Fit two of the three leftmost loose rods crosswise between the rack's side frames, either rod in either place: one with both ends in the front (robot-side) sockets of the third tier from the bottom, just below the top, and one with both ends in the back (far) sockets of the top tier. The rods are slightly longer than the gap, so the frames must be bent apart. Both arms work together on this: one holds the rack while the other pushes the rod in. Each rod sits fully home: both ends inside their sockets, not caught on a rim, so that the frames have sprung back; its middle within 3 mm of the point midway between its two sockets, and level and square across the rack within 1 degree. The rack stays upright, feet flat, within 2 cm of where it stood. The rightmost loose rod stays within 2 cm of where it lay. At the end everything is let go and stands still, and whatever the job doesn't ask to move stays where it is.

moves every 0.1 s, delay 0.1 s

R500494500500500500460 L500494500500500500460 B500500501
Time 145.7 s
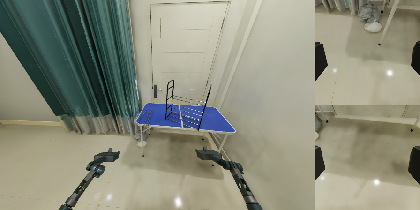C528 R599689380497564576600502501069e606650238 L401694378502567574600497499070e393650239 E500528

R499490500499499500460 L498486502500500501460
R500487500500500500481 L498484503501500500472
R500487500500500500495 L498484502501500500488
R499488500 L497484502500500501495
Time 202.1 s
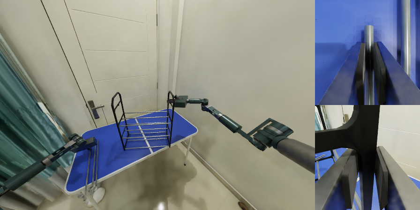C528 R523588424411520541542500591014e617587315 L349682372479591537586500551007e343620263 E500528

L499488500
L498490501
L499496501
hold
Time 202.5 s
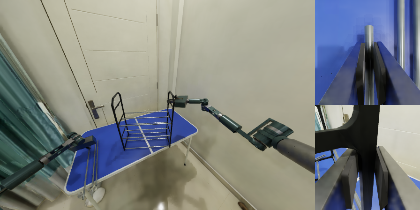C528 R523588424411520541542500591014e617587315 L349678372479591537586499551007e343619264 E500528

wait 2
L503492504501499499494e501498504
L510473516503495496494e503495514
L519445530507491492494e505489527
L529418540511488488494e507481537
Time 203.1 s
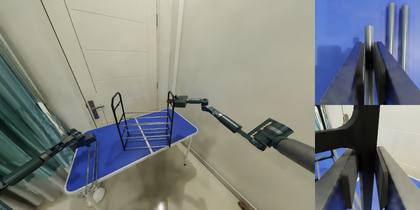C528 R523588424411520541542500591014e617587315 L352667378481590539582493557007e344616270 E500528

L535397541512486485494e509473544
L539380537513486483494e510465548
L542369528514487483494e511457548
L541366515513489484494e512451545
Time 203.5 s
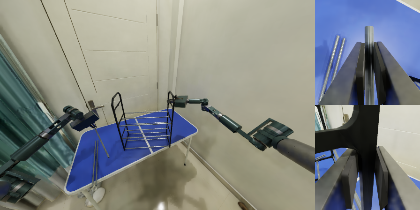C528 R523588424411520541542500591014e617587315 L370613393494584553560460569007e348600289 E500528

L538371503512491485494e512448539
L533384492511492487494e510449531
L527403486509494490494e509454523
L520427485507497493494e507464516
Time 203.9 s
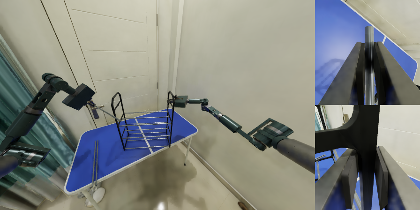C528 R523588424411520541542500591014e617587315 L382572390501578563545443569007e351585300 E500528

L512457490504498496494e505478509
L505484496e502491504
L501496499
hold
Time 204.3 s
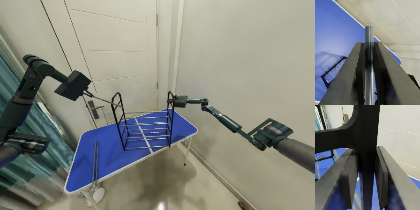C528 R523588424411520541542500591014e617587315 L385561387503575566542439567007e354577304 E500528

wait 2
L503499503500499498494e504501503
L510496510502495495494e515504509
L521492517504490491494e529506517
L533488522505486486494e544507524
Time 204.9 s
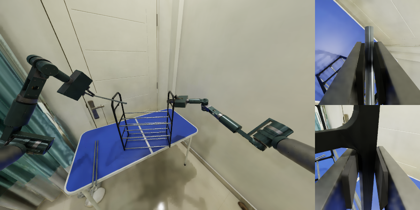C528 R523588424411520541542500591014e617587315 L391559393503572569527433569007e363579309 E500528

L542485524505483483494e557507526
L550484522505481481494e566505525
L556483518505481479494e572503521
L559484513504481479494e575500515
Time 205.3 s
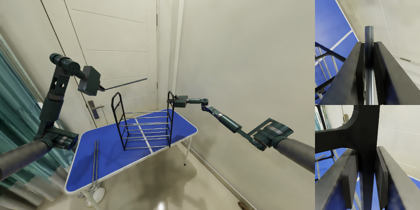C528 R523588424411520541542500591014e617587315 L408552401501566575491426566007e385581316 E500528

L559484507503482480494e574497509
L556485501502485482494e567495503
L548487497502487485494e557494499
L537490495501490489494e543495497
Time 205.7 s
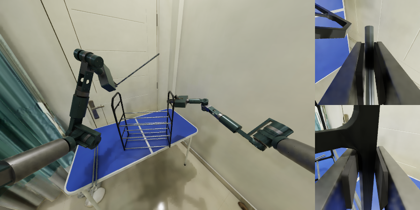C528 R523588424411520541542500591014e617587315 L429546402498563578455430556007e410580319 E500528

L523495496501495493494e526497497
L509498498e510500499
L502500500
hold
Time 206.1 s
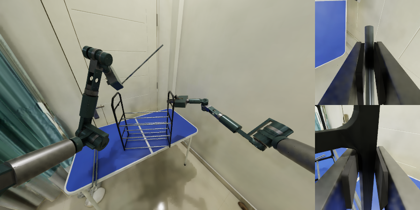C528 R523588424411520541542500591014e617587315 L435545401499563578449433554007e419579319 E500528

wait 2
L502504502499499503494e500499500
L506515508498496509494e499501501
L510529514497493517494e497503501
L510540518497491523494e496505501
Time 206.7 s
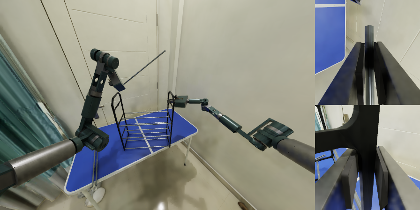C528 R523588424411520541542500591014e617587315 L438553405482563575457426552007e419580319 E500528

L507546519498490527494e497507501
L503546517500491529494e497507500
L501540514501492527494e498507500
L498531511502494522494e499505500
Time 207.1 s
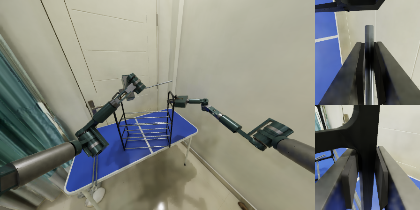C528 R523588424411520541542500591014e617587315 L439569411452551571480415548007e418582319 E500528

L499518506502497514494e499504500
L499507502501499506494e500502500
hold
hold
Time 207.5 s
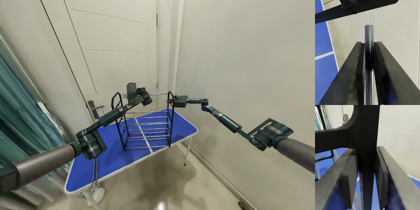C528 R523588424411520541542500591014e617587315 L438574413444544571489412546007e417584319 E500528

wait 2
L497508502e497505500
L491521505499501501494e489514498
L489524506e487516498
L493514503e493509498
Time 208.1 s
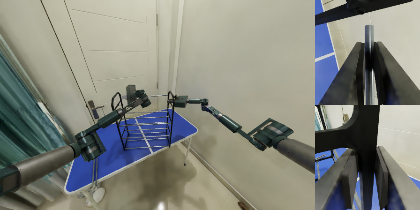C528 R523588424411520541542500591014e617587315 L435580415445544571491412547007e415586318 E500528

L498503500
L500500500
hold
hold
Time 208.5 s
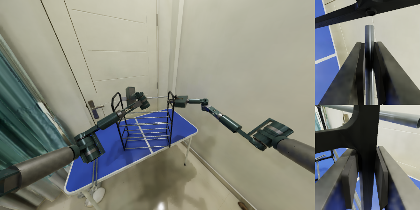C528 R523588424411520541542500591014e617587315 L435581415445543571491412547007e413588318 E500528

L499500500501501501494
L498499500
L496500500
L496499500e503509497
L498499500e504509497
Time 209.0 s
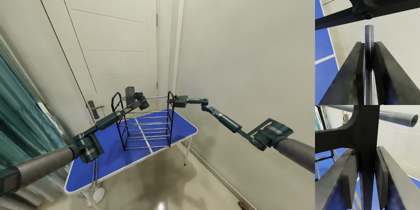C528 R523588424411520541542500591014e617587315 L432580415444542571492411546007e413588318 E500528

L501502499
hold
hold
hold
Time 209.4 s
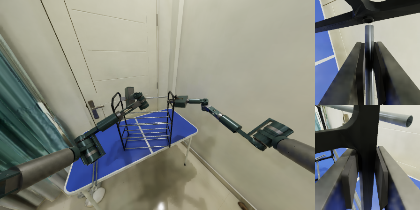C528 R523588424411520541542500591014e617587315 L433580415445543572492412546007e414590317 E500528

hold
L498500500
L497500499
hold
L498500500
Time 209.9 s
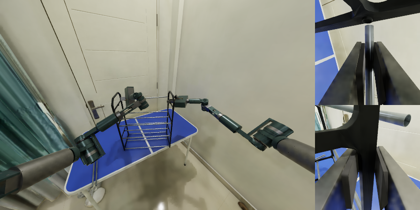C528 R523588424411520541542500591014e617587315 L433580414445542572492412546007e413590317 E500528

L497500500
L496500500
L496501500
L497500500e501506498
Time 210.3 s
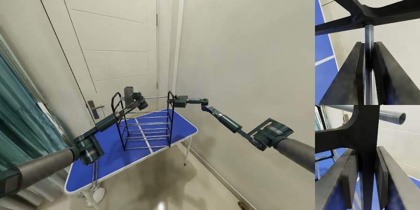C528 R523588423411520541542500591014e617587315 L432580415445542572492411546007e412591317 E500528

L497500499e501506498
L498501499
hold
hold
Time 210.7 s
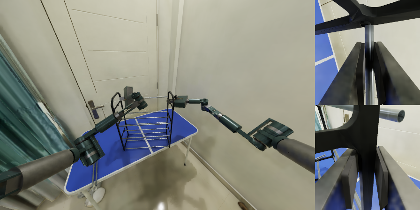C528 R522588423411520541542500591014e617587315 L431580414446542573492411546007e412592317 E500528

hold
L499501500
L498502500
L497503500
L497503500
L497502500
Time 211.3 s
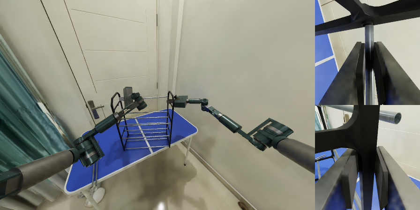C528 R522588423411520541542500591014e617587315 L430581414446542572492411546007e412593316 E500528

L497502500
L499501500
hold
hold
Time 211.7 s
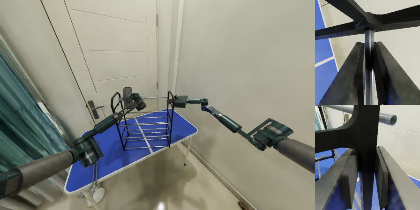C528 R522588423411520541541500591014e617587315 L430581414446542573492411545007e411594316 E500528

hold
R502500500 L500501500500501499494
R503500500
R504500500 L500500500500502499494
R504500501
R504500501 L500500499
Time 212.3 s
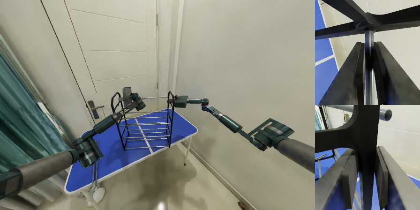C528 R523588423411520540541500591014e618587315 L430581414448542574492411546007e410594316 E500528

R504500501 L500500499500502500494
R505500501
R504501500
R502500500 L500500500500502500494
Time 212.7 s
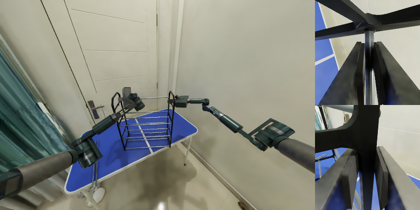C528 R525588423411520540541501591014e618587314 L430581414449542574493411546007e409595316 E500528

L500500499500503500494
L500501499500503501494
L500501500500503501494
hold
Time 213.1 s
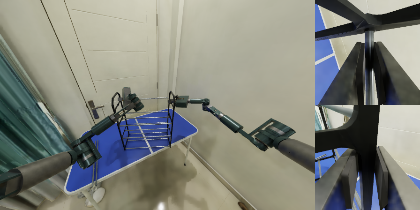C528 R525588423411520540541501591014e618587314 L430581414451542576495411546007e408596316 E500528

hold
hold
hold
hold
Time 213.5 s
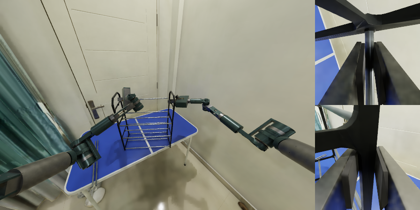C528 R525588423411520540541501591014e618587314 L430581414451542577495411546007e407596316 E500528

hold
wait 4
L500500500499500501494
hold
hold
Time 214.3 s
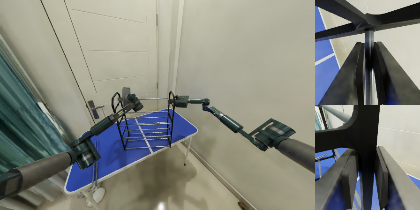C528 R525588423411520540541501591014e619587314 L429581414451542576496411546007e407596316 E500528

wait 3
R500499500
R499498499
R498499499
R498499500
R497500500
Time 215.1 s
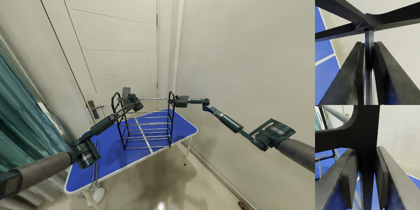C528 R525588423411520540541501591014e619587314 L430581414451542576496412547007e407596316 E500528

R497500500
R496500499 L501500500
R496500499 L502500500
R497499499
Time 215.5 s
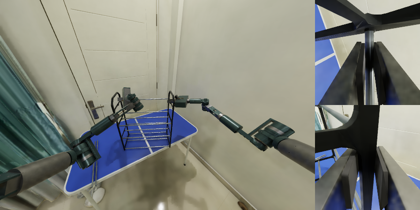C528 R523588423411520541542501591014e618587314 L430581414451542576496412547007e407596316 E500528

R497498500
R496498500
R497498499
R499500498
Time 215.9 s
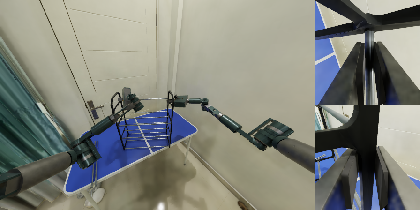C528 R522587423411520541542500591014e618586315 L430581414451542576496412546007e407596316 E500528

R500502498
R500503498
R500503497
R500502498
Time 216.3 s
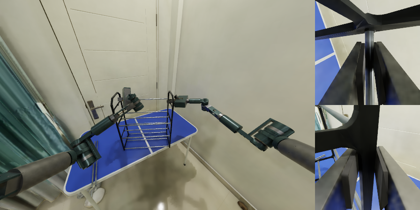C528 R523588423411520541542500591014e618587314 L430581414451542576497412547007e407596316 E500528

R501501500
R501501502
R500500502
hold
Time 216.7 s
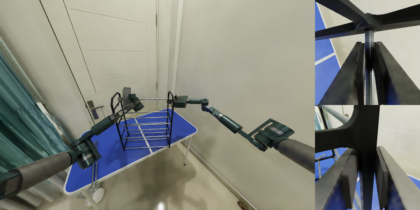C528 R522588423411520541541500591014e618587314 L430581414451542576497412547007e407596316 E500528

hold
hold
hold
R500500500500500500525 L500500500500499500526
R500500500500500500525 L500500500500499500526
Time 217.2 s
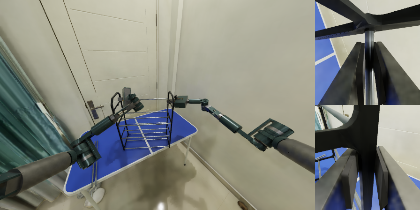C528 R522588423411520541542500591034e618587314 L429581414450542575495412546026e407596316 E500528

R500500499500500500509 L501500500500500501512
hold
hold
hold
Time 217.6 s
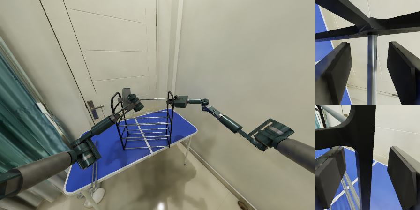C528 R523588423411520541542500591039e618587314 L429582414450542575495412547033e407596316 E500528

R502500499 L501498498
R504499498 L502497496
R506499498 L502498496
R505499498 L502498496
R504500498 L502498496
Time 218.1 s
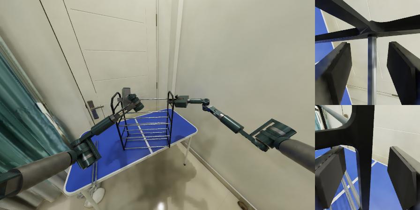C528 R525587422411520541542500591039e620587314 L429581412449542575495412547033e408596316 E500528

R504500498 L502498497
R504499498 L502498497
R503499499 L502498497
R503500499 L502498497
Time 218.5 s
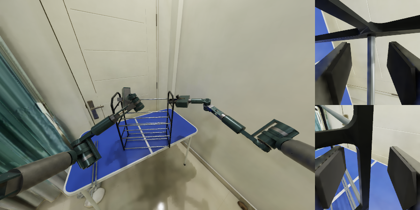C528 R526587422411520541542500591039e622587313 L430580411449542575495412547033e408596316 E500528

R504500498 L502499497
R504500498 L502499497
R504499499 L502498497
R504499499 L502498497
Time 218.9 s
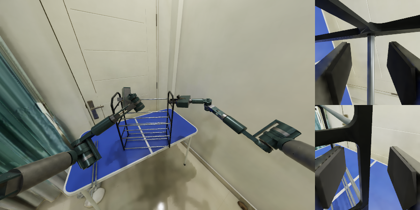C528 R528587421411520541542500591039e623588313 L431579410449542575495412547033e408596316 E500528

R503499498 L502498497
R503500498 L502499497
R502500499 L501499498
hold
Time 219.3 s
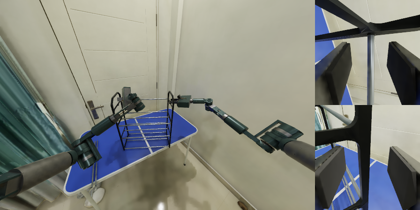C528 R529586421411520541542500591039e624588313 L431578408449542575495412547033e409596316 E500528

hold
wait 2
L510492488e506498501
L526478466e519493501
L530475461e522492501
